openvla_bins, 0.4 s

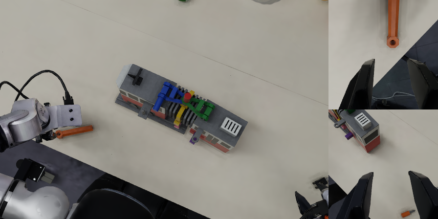R 270 154 669, -23 -49 84, 94 -32 8, 41. L -277 45 885, -2 23 97, 18 96 -23, 37. Camera 946, 0 -25 -97

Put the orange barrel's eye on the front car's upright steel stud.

128 128 128 128 128 128 128 128 130 134 127 129 127 116
